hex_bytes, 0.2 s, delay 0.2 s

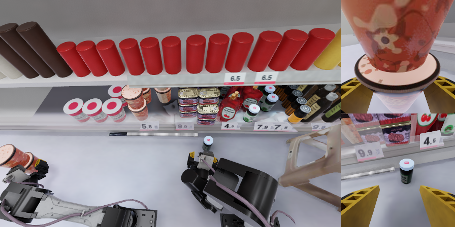R 93 717 237, 17 36 92, 97 8 -21, 77. L -786 724 212, -54 6 84, 84 -2 54, 82. Camera 700, -7 82 57, 100 8 0

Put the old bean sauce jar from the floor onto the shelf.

7FD7FE8067FD7FB7F52BA800800800800800800302
